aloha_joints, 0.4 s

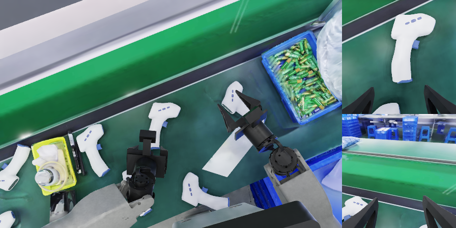R joints 38 -14 5 131 -6 -13 9, 393 -138 197, 91 37 -20, 37 -93 0, 58. L joints 23 58 -76 -132 82 23 -59, 332 105 93, 51 -20 -84, -35 -94 0, 64. Camera 245 62 1303, 14 -4 -99, -26 -96 0
[0.407, 1.020, -1.335, -2.298, 1.427, 0.402, -1.026, 0.71, 0.659, -0.243, 0.094, 2.284, -0.101, -0.230, 0.154, 0.64]

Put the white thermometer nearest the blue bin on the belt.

[0.026, 0.955, -0.991, -2.369, 1.194, 0.469, -1.032, 0.72, 0.659, -0.243, 0.094, 2.284, -0.101, -0.230, 0.154, 0.65]
